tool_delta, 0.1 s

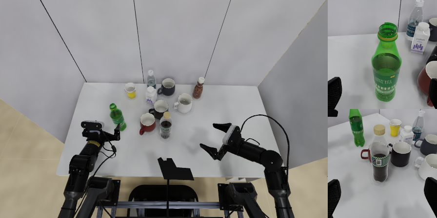R 198 634 255, -73 42 54, 60 0 80, 99. L -233 700 326, 10 47 88, 99 1 -11, 99. Camera 921, 2 86 51, 100 -3 0

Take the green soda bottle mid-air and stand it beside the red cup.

R500500500500500500501 L492502494499495500501
